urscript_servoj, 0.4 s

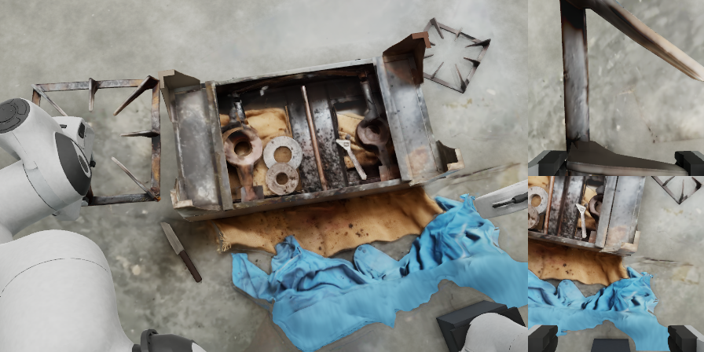R joints 0 -39 -1 -160 -1 121 44, 327 -304 401, 0 -1 -100, 2 -100 1, 78. L joints 7 36 7 -93 1 121 -13, 641 467 250, -15 6 -99, 93 -33 -16, 76. Camera 365 151 1062, 20 -7 -98, -32 -95 0
servoj([0.0076, -0.6760, -0.0166, -2.7843, -0.0187, 2.1072, 0.7687]) # right
rq_move(0) # right
servoj([0.1214, 0.6328, 0.1285, -1.6248, 0.0209, 2.1204, -0.2233]) # left
rq_move(7) # left

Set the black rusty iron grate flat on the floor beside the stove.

servoj([0.1749, 0.7193, 0.1403, -1.5283, -0.0154, 2.1127, -0.2204]) # left
rq_move(140) # left
